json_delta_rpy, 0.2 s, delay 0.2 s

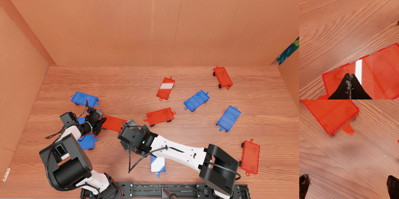R 238 148 92, 39 28 -88, 59 -81 0, 97. L 339 321 74, 63 -53 -57, -64 -77 1, 0. Camera 17 54 890, 48 2 -88, 1 -100 -2

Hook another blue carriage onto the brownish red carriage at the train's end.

{"right": {"position": {"x": -11.2, "y": -21.2, "z": 0.0}, "rotation": {"roll": -1.0, "pitch": 1.2, "yaw": -5.3}, "grip": 1.00}, "left": {"position": {"x": 0.2, "y": -0.4, "z": -0.4}}}
